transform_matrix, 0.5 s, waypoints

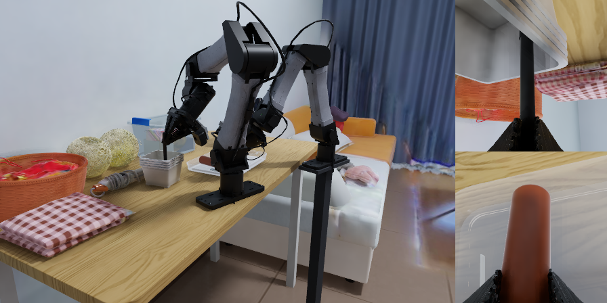R 210 108 25, 76 26 -60, 19 -96 -19, 28. L 178 315 140, 11 69 -72, -99 12 -4, 11. Camera -598 780 349, 72 -64 -26, -67 -75 0
right matrix: 0.627 0.187 0.756 0.210 -0.029 -0.964 0.263 0.108 0.779 -0.187 -0.599 0.025; gripper: 0.028
left matrix: -0.057 -0.992 0.109 0.178 -0.718 0.117 0.686 0.315 -0.694 -0.039 -0.719 0.140; gripper: 0.011

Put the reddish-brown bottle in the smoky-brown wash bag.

right matrix: 0.625 0.179 0.760 0.209 -0.032 -0.967 0.254 0.102 0.780 -0.184 -0.598 0.036; gripper: 0.000
left matrix: -0.064 -0.993 0.102 0.178 -0.720 0.116 0.684 0.315 -0.691 -0.030 -0.722 0.139; gripper: 0.033
